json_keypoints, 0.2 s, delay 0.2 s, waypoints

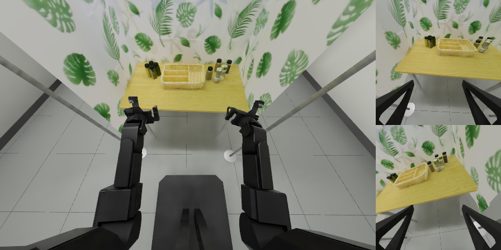R 550 -230 202, 92 1 -38, -12 -95 -30, 100. L 560 239 221, 94 3 -34, 3 -100 2, 99. Base. Camera 217 26 642, 50 0 -87, 0 -100 0
{"right": {"points": [439.0, -230.8, 247.9, 556.9, -173.3, 219.9, 542.8, -286.4, 183.8]}, "left": {"points": [447.5, 235.9, 261.6, 562.3, 179.5, 221.9, 558.4, 298.4, 220.0]}, "base": [0.0, 0.0, 0.000]}

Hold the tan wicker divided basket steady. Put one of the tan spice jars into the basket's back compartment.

{"right": {"points": [438.5, -230.9, 246.2, 556.7, -173.4, 219.9, 543.2, -286.3, 183.5]}, "left": {"points": [447.2, 235.0, 260.3, 562.2, 178.7, 220.9, 558.2, 297.6, 219.0]}, "base": [10.0, 2.1, 0.000]}
